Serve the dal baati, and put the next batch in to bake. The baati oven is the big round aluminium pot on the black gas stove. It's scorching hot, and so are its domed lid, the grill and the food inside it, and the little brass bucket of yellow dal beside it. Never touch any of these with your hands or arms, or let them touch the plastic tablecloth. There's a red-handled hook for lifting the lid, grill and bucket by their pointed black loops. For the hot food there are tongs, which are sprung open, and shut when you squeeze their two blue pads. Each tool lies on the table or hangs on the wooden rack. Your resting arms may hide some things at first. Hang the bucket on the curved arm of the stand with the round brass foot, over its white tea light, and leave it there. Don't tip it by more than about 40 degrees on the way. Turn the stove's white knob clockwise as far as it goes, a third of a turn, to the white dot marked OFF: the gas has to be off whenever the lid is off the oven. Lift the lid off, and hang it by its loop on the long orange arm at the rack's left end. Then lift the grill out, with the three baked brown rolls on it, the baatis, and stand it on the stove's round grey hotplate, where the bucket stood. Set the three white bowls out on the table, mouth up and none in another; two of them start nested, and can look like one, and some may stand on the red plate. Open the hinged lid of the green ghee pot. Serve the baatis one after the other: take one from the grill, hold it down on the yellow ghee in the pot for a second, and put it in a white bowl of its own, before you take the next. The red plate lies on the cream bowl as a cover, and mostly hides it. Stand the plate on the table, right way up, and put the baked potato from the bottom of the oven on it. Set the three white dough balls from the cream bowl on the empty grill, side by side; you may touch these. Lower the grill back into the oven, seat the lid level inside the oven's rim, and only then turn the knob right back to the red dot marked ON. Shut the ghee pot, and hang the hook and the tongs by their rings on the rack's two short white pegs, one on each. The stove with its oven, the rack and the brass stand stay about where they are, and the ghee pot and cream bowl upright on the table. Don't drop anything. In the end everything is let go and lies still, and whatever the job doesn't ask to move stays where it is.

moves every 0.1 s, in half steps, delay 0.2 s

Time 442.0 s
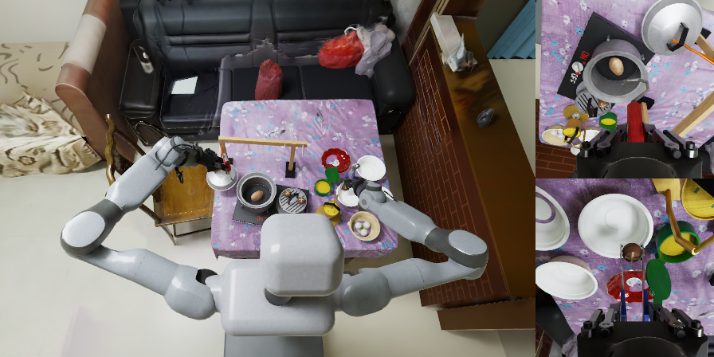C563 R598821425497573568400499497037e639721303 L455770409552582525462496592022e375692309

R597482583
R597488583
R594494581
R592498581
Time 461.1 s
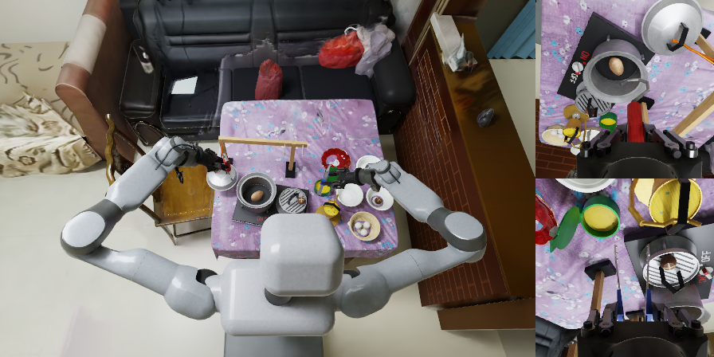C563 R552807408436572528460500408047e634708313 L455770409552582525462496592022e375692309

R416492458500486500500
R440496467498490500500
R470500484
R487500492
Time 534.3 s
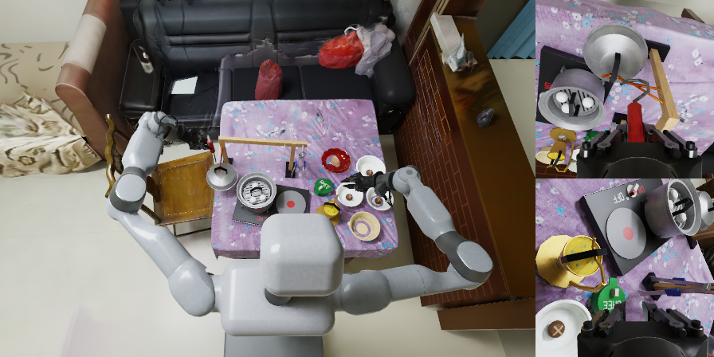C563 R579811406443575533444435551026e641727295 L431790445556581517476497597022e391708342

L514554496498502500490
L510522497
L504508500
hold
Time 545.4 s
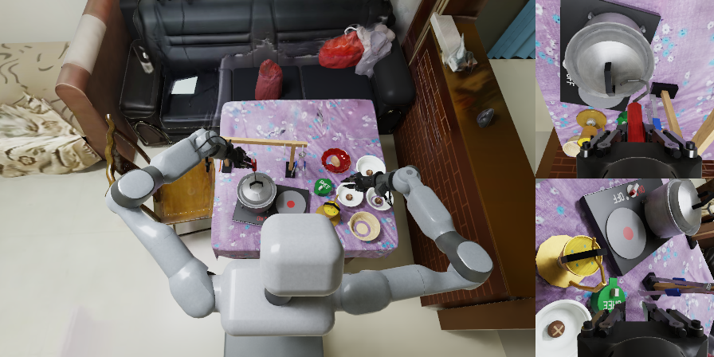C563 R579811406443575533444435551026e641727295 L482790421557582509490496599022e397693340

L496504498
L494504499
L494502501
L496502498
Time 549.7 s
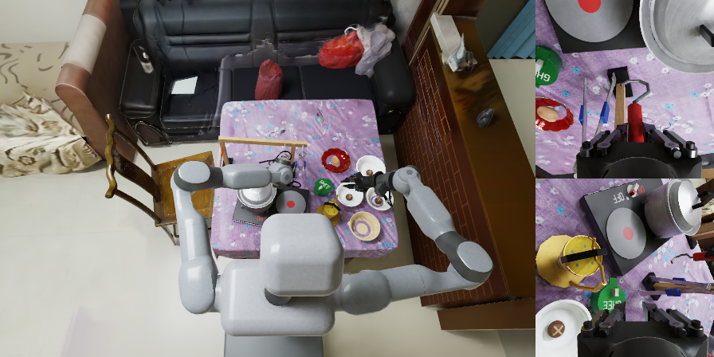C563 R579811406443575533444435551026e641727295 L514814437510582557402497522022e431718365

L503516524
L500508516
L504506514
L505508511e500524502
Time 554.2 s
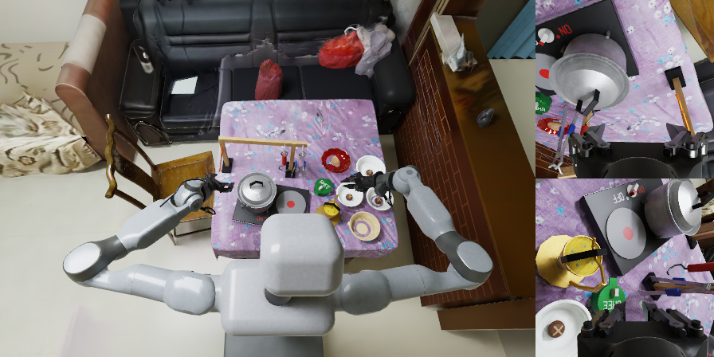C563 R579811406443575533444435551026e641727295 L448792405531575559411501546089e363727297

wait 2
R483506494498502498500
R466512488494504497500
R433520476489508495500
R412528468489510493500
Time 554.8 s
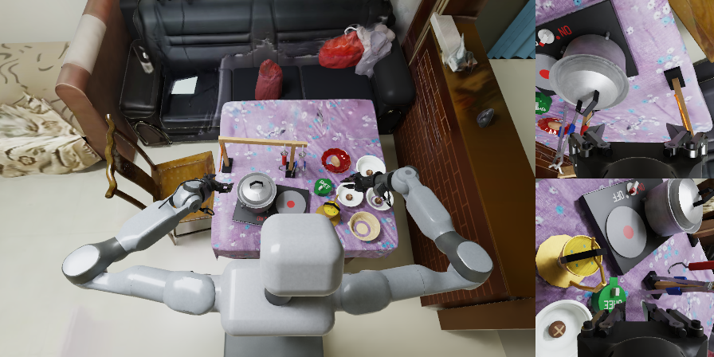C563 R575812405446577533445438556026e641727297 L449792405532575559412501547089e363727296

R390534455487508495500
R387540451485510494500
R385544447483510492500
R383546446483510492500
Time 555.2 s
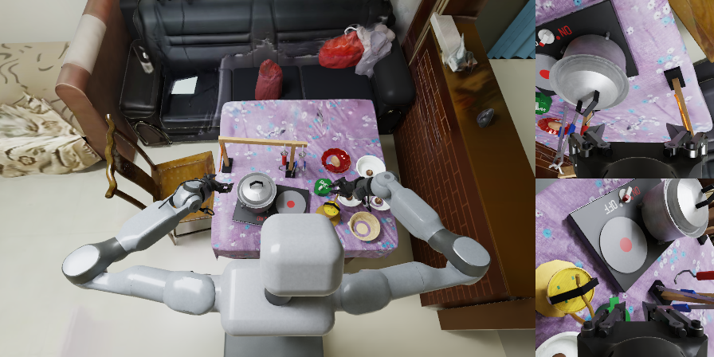C563 R559818400452582532449444565026e639725302 L449792405531575559412501547089e363727296

R385548446485510492500
R385550446485510492500
R385548446485512492500
R383546448485512494500
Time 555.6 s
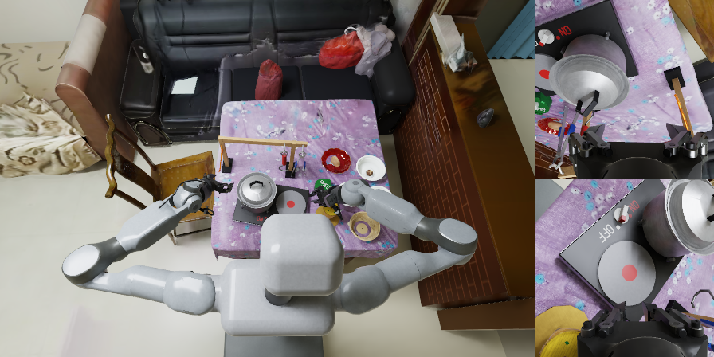C563 R538827392461588528455455577026e633724318 L449792405531575559412501547089e363727296

R379544446485510494500
R381546446487510492500
R385542449487508494500
R391540451487508495500e360452612
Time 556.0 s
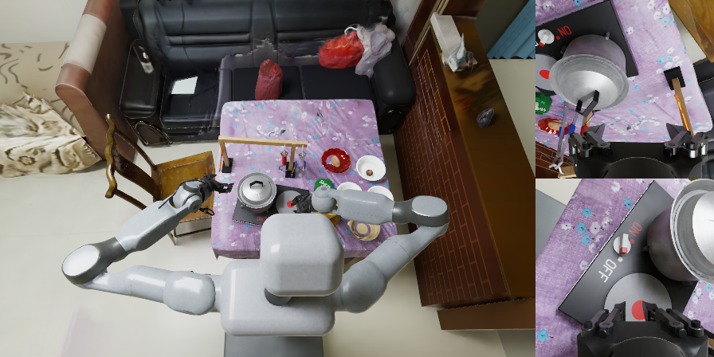C563 R518836383470592525464465586026e618724339 L449792405531575559412501547089e363727296

R417530466491506495500e364420593
R453522481497502488500e381428567
R475510495501500494500
R492502499
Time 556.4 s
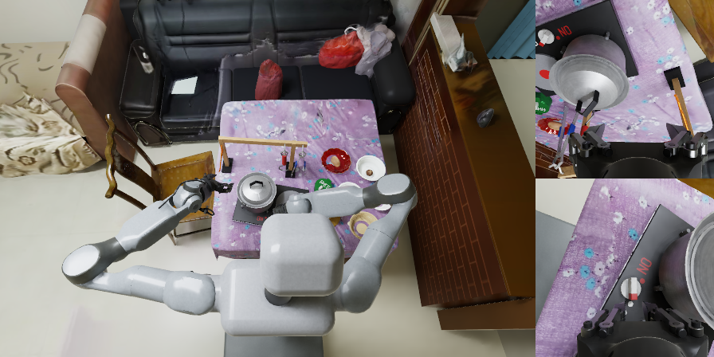C563 R501843376474595519469473591026e599720355 L449792405531575559412501547089e363727296

hold
hold
hold
hold
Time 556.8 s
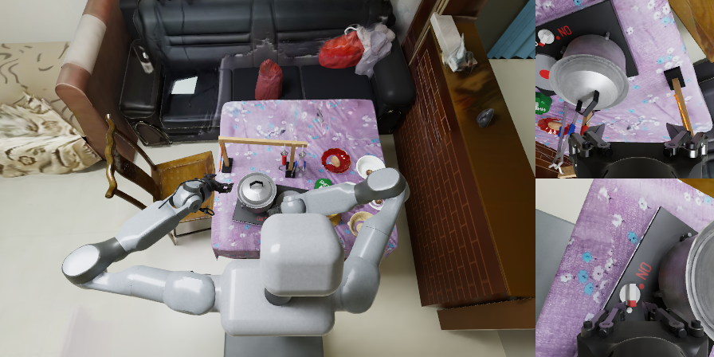C563 R500843376475595520468473591026e593718358 L449792405531575559412501547089e363727296

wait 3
R494520503
R489540507
R487550508498500500492e454504522
R487550508498500500492e446496523
R495538511502498498494
R495528507
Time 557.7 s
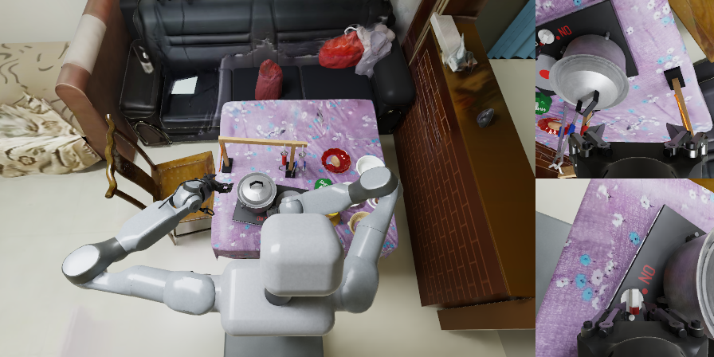C563 R498851377474595519469473591020e589720360 L449792405531575559412501547089e363727296

R496516500e473492509
R498506500e479486507
R500500504
hold
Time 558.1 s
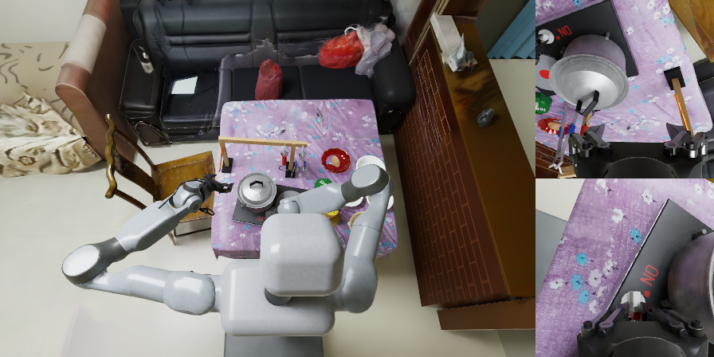C563 R497855377475595519468473591018e583719362 L449792405531575559412501547089e363727296

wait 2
R500500502504490498500
R500500502505480495500
R500500500505474495500e460460505
R500498502507474495500e458458505
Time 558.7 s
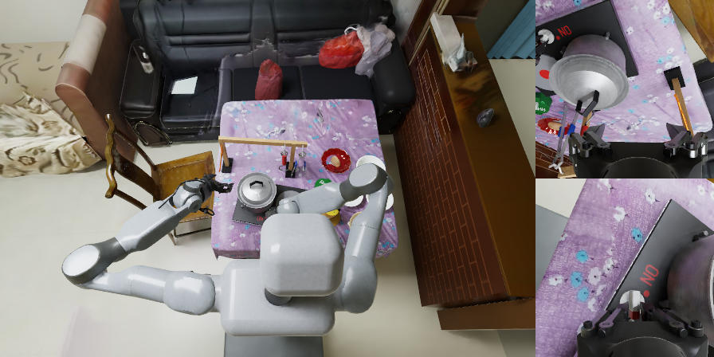C563 R497855377475595519461472588018e580716363 L449792405531575559412501547089e363727296

R504498503511464491500
R502500500511456491500
R502500502515444488500
R502500500516436486500
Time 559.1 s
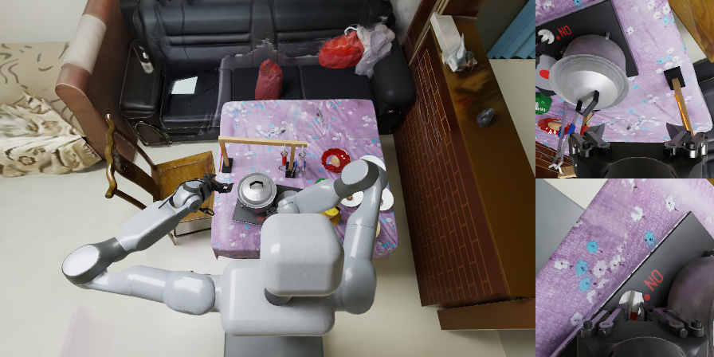C563 R497855378474595519440469573018e573709363 L449792405531575559412501547089e363727296

R502500500516434486500e480484498
R504500502516434486500e496496498
R502502502517438488500
R502502500517436488500
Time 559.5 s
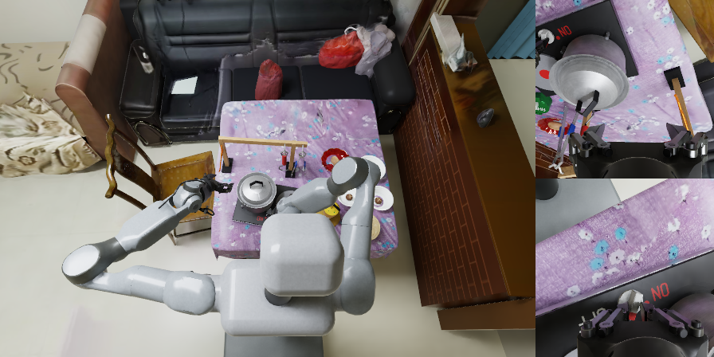C563 R497855378474595518408470526018e564703363 L449792405531575559412501547089e363727296

R502500500516434486500e486490498
R502500502516434486500e500498500
R502500502517436488500
R502500502517436488500
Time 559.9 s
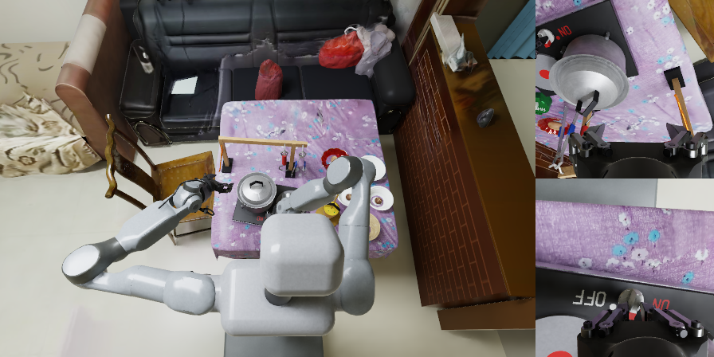C563 R497855378474595517404477482018e561701362 L449792405531575559412501547089e363727296

R502500500516434486500e494496499
R502500500516434486500e508504501
R500502502515438490500
R502502502515436488500
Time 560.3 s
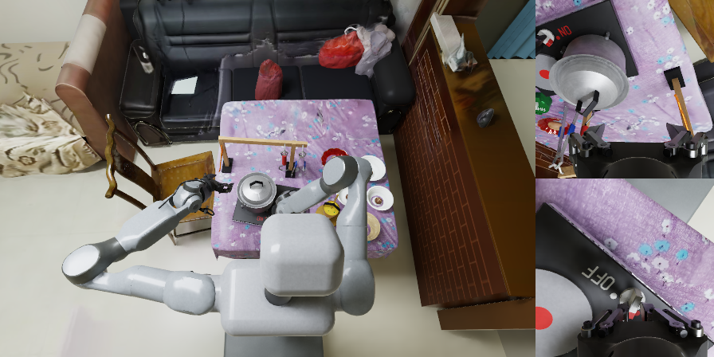C563 R497855378475596516424491436018e557699362 L449792405531575559412501547089e363727296

R502500502517440488500e498500500
R502500502515446488500e516508502
R500500500509460493500
R500500500507470495500
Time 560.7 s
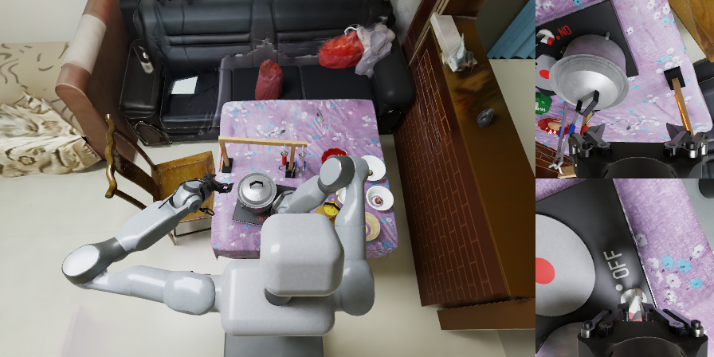C563 R497855378476596516459505409018e556698362 L449792405531575559412501547089e363727296

R500500502507472495500e523512503
R500500502507472495500e535518506
R498500502506474497500
R500500502507472495500
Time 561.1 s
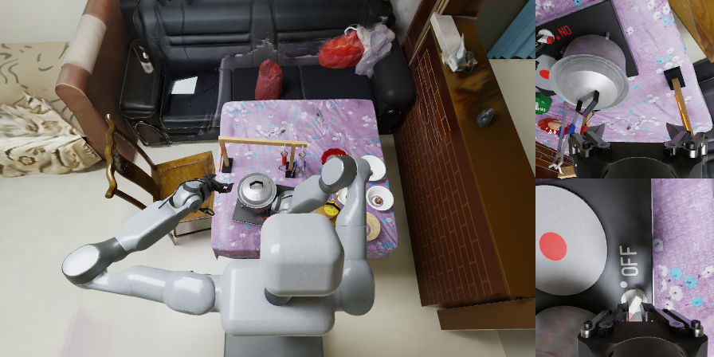C563 R497855378477596516481511403019e557699362 L449792405531575559412501547089e363727296

R500500500500500500500
R500500500500500500500
R500500500502494500500
hold
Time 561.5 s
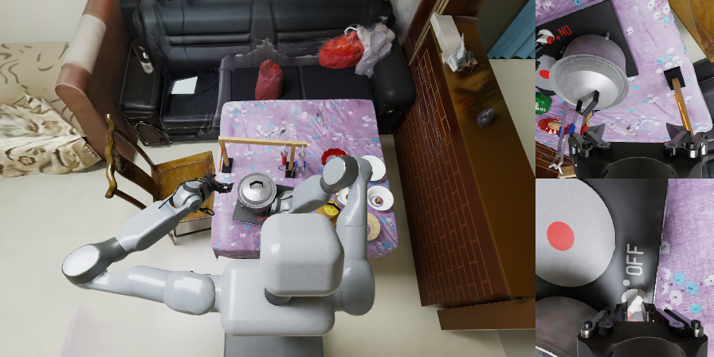C563 R497855378476596515489513401021e558699362 L449792405531575559412501547089e363727296

R500500500500498500507
hold
R500498500498510502514
R500496500494520503508
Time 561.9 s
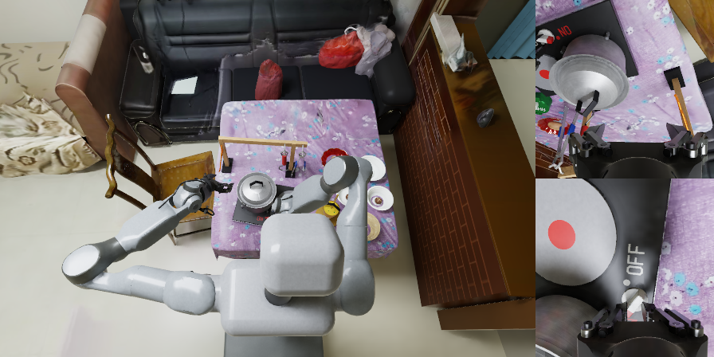C563 R497854378476596515489513402023e560700362 L449792405531575559412500547089e363727296

R505474493495520505500e570514498
R509452493497516504500e589504489
R521422487497512504540
R533400488500504504540
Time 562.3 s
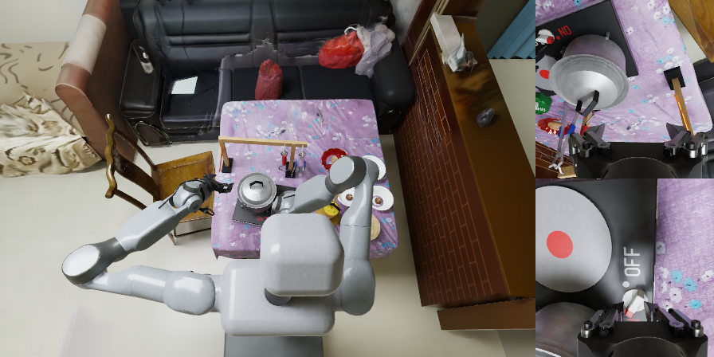C563 R499848376477596515477509403035e570696359 L449792405531575559412500547089e363727296

R562400497502500504540e597428438
R589410503502502502530e608434424
R596420509500504502518
R588422509502502502508
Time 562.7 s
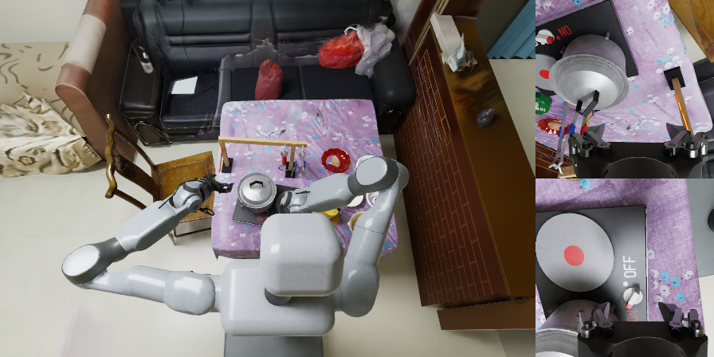C563 R513831374476596514477508403084e586686348 L449792405531575559412500547089e363727296

R568440510
R549456508
R525478505
R508490503e501490490
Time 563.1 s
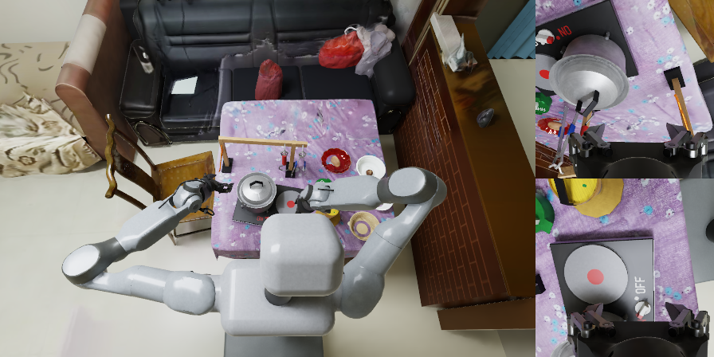C563 R524821375476596515476509403089e597679338 L449792405531575559412500547089e363727296

hold
hold
hold
hold
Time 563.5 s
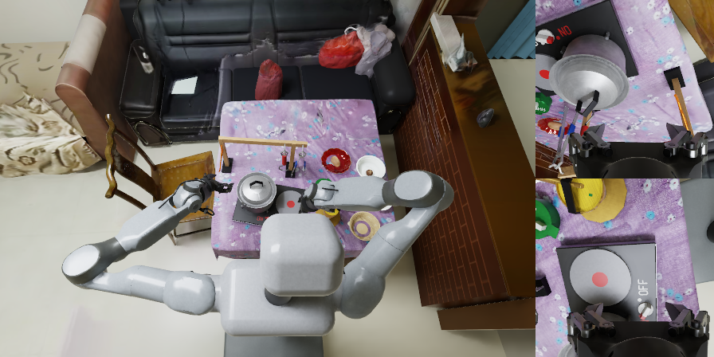C563 R526819375476596516476510404089e599677335 L449792405531575559412500547089e363727296

hold
hold
hold
hold
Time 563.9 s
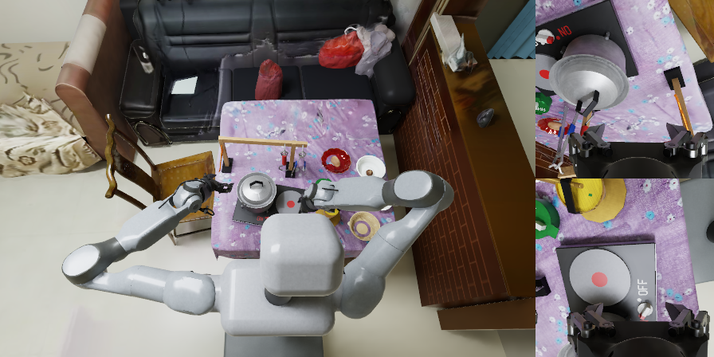C563 R526819375476596516476510403089e599677335 L449792405531575559412500547089e363727296

hold
hold
hold
hold
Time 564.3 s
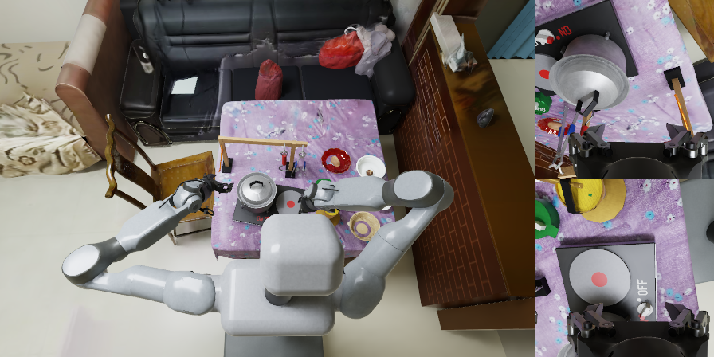C563 R526819375476596516476510403089e599677335 L449792405531575559412500547089e363727296

hold
hold
hold
hold
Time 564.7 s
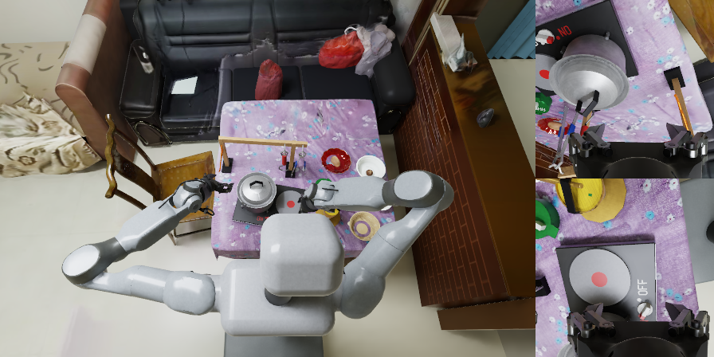C563 R526819375476596516476510403089e599677335 L449792405531575559412500547089e363727296

done
